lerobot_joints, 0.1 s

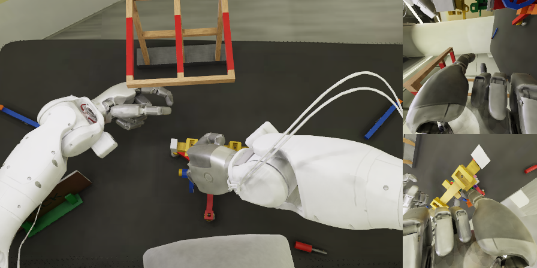R joints 141 -19 -48 117 -116 -6 7, 379 18 230, 51 -1 -86, -5 -100 -2, 12, tips -45 -81 193, -43 -98 193, -28 -73 100, -8 -77 94, 10 -85 84. L joints 55 -51 29 81 -29 24 -12, 507 115 198, -17 -98 -13, 76 -5 -65, 25, tips -48 76 193, -47 108 191, -28 77 99, -7 79 94, 11 85 83. Camera 170 35 1015, 32 1 -95, 2 -100 0
{"right_j1.pos": 141.2, "right_j2.pos": -18.9, "right_j3.pos": -48.4, "right_j4.pos": 116.8, "right_j5.pos": -116.2, "right_j6.pos": -6.1, "right_j7.pos": 6.5, "right_grip.pos": 12, "right_thumb_x.pos": -44.8, "right_thumb_y.pos": -81.2, "right_thumb_z.pos": 192.9, "right_index_x.pos": -42.7, "right_index_y.pos": -98.3, "right_index_z.pos": 193.3, "right_middle_x.pos": -28.2, "right_middle_y.pos": -73.2, "right_middle_z.pos": 99.6, "right_ring_x.pos": -8.3, "right_ring_y.pos": -77.1, "right_ring_z.pos": 94.0, "right_little_x.pos": 10.1, "right_little_y.pos": -84.6, "right_little_z.pos": 84.0, "left_j1.pos": 55.1, "left_j2.pos": -50.9, "left_j3.pos": 29.4, "left_j4.pos": 80.7, "left_j5.pos": -28.8, "left_j6.pos": 24.0, "left_j7.pos": -12.2, "left_grip.pos": 26, "left_thumb_x.pos": -48.5, "left_thumb_y.pos": 75.8, "left_thumb_z.pos": 193.4, "left_index_x.pos": -46.9, "left_index_y.pos": 108.0, "left_index_z.pos": 191.3, "left_middle_x.pos": -28.2, "left_middle_y.pos": 76.6, "left_middle_z.pos": 99.0, "left_ring_x.pos": -7.4, "left_ring_y.pos": 79.0, "left_ring_z.pos": 93.9, "left_little_x.pos": 11.1, "left_little_y.pos": 85.4, "left_little_z.pos": 83.4}

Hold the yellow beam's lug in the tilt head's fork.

{"right_j1.pos": 140.7, "right_j2.pos": -19.1, "right_j3.pos": -48.8, "right_j4.pos": 117.0, "right_j5.pos": -116.8, "right_j6.pos": -6.5, "right_j7.pos": 5.9, "right_grip.pos": 0, "right_thumb_x.pos": -45.1, "right_thumb_y.pos": -80.6, "right_thumb_z.pos": 193.3, "right_index_x.pos": -42.9, "right_index_y.pos": -98.8, "right_index_z.pos": 193.5, "right_middle_x.pos": -28.3, "right_middle_y.pos": -73.3, "right_middle_z.pos": 99.5, "right_ring_x.pos": -8.3, "right_ring_y.pos": -77.1, "right_ring_z.pos": 94.0, "right_little_x.pos": 10.1, "right_little_y.pos": -84.6, "right_little_z.pos": 84.0, "left_j1.pos": 55.1, "left_j2.pos": -50.9, "left_j3.pos": 29.4, "left_j4.pos": 80.7, "left_j5.pos": -28.8, "left_j6.pos": 24.0, "left_j7.pos": -12.2, "left_grip.pos": 28, "left_thumb_x.pos": -48.1, "left_thumb_y.pos": 76.5, "left_thumb_z.pos": 193.1, "left_index_x.pos": -46.7, "left_index_y.pos": 107.5, "left_index_z.pos": 191.1, "left_middle_x.pos": -28.1, "left_middle_y.pos": 76.6, "left_middle_z.pos": 99.1, "left_ring_x.pos": -7.5, "left_ring_y.pos": 79.1, "left_ring_z.pos": 93.8, "left_little_x.pos": 11.1, "left_little_y.pos": 85.4, "left_little_z.pos": 83.4}
